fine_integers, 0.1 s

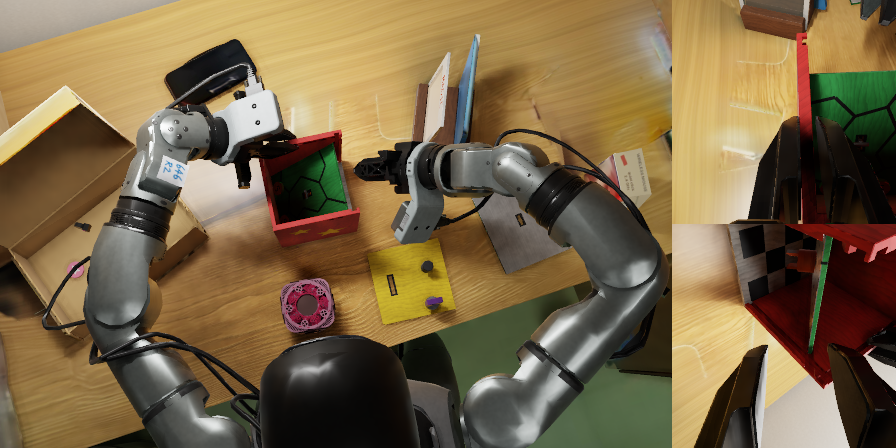R 315 -70 128, 27 59 -76, -2 80 61, 31. L 367 30 135, 5 -77 -64, -100 -6 -1, 7. Camera 97 10 942, 19 -3 -98, -15 -99 0
31547,-7030,12802,966,27197,9226,3060,36744,2992,13455,17584,-16591,8347,698

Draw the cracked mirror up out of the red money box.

31198,-6366,12598,850,27267,9776,2980,36570,3081,12865,17686,-16583,8185,0
